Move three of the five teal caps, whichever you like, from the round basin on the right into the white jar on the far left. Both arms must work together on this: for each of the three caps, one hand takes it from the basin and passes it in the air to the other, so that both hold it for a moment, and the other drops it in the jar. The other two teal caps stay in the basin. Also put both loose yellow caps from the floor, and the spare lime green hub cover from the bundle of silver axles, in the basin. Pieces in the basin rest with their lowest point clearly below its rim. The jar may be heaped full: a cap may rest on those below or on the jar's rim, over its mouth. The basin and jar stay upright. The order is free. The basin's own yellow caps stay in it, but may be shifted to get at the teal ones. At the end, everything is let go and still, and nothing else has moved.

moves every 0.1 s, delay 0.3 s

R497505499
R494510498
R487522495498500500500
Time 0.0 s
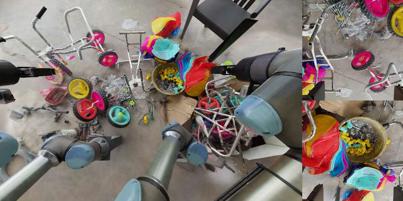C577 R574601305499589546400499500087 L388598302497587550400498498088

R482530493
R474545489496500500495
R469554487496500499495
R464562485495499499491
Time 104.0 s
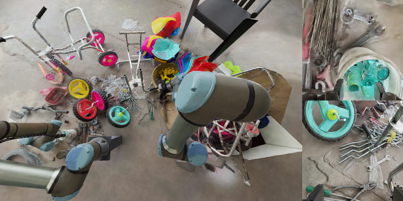C577 R511723314447585492486500599087 L278779222500600500401500485042

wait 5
L500491500
L500482500
L499468502
L498461504
L494459512500500500516
L491463519500500500516
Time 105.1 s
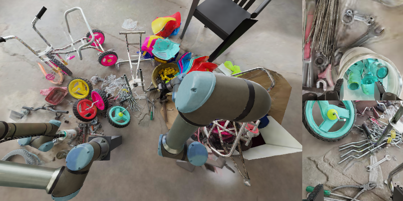C577 R511723314447585492486500599087 L278774222500600500401500485042

L486470528500501500536
L484473532500500500524
L488483524500500500529
L494490513500500500518
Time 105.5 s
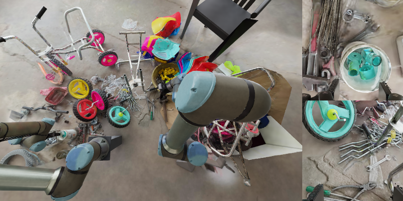C577 R511723314447585492486500599087 L276761227500600500401500486058

L498497504500500501510
L497497504
L497497503
L498497503
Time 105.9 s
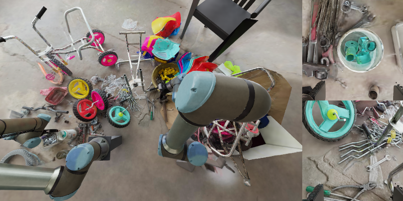C577 R511723314447585492486500599087 L273757234501600500401501486087

L498497503
L498497503
L498497503
L497496503
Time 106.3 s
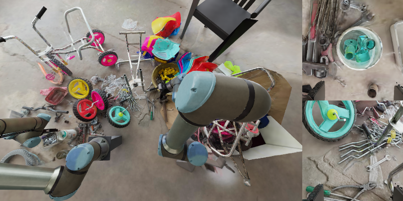C577 R511723314447585492486500599087 L273756235500600500401500485087

L497497503
L497497503
L498497503
L498497503
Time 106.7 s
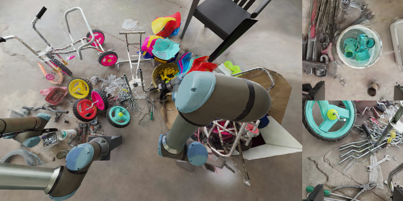C577 R511723314447585492486500599087 L272756235500600500401500485087

L498497503
L499498502
L499498501
L499498500
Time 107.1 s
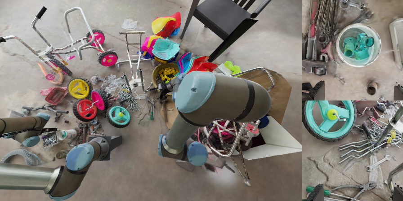C577 R511723314447585492486500599087 L272755236500600500401500485087

L499498501
hold
hold
hold
hold
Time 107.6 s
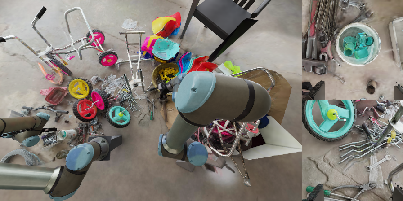C577 R511723314447585492486500599087 L272755236500600500401500485087

hold
hold
hold
hold
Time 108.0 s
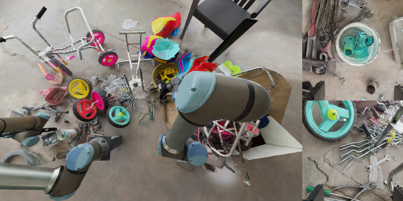C577 R511723314447585492486500599087 L272755236500600500401500485087

hold
hold
hold
hold
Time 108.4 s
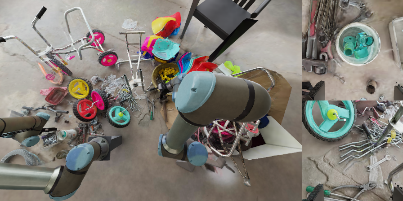C577 R511723314447585492486500599087 L272755236500600500401500485087

hold
hold
hold
hold
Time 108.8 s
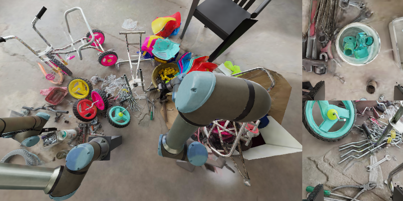C577 R511723314447585492486500599087 L272755236500600500401500485087

done
